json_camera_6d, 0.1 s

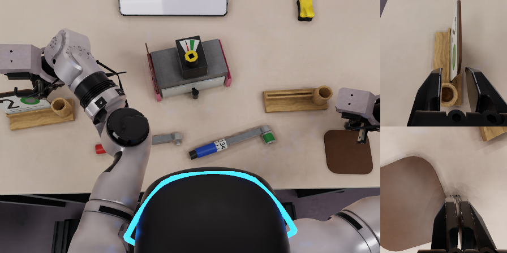R 372 -1 691, -16 22 96, 35 -90 26, 0. L -320 -75 609, -69 35 64, -18 -93 32, 24. Camera 671, 0 -30 -95
{"right": {"position": [0.372, -0.001, 0.691], "rotation": [-0.922, -0.381, -0.065, 0.353, -0.898, 0.262], "gripper": 0.000}, "left": {"position": [-0.320, -0.075, 0.609], "rotation": [-0.703, -0.106, -0.703, -0.178, -0.931, 0.318], "gripper": 0.024}}

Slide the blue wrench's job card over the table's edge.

{"right": {"position": [0.366, 0.021, 0.687], "rotation": [-0.926, -0.372, -0.069, 0.340, -0.897, 0.282], "gripper": 0.000}, "left": {"position": [-0.319, -0.076, 0.609], "rotation": [-0.703, -0.106, -0.703, -0.178, -0.931, 0.318], "gripper": 0.026}}
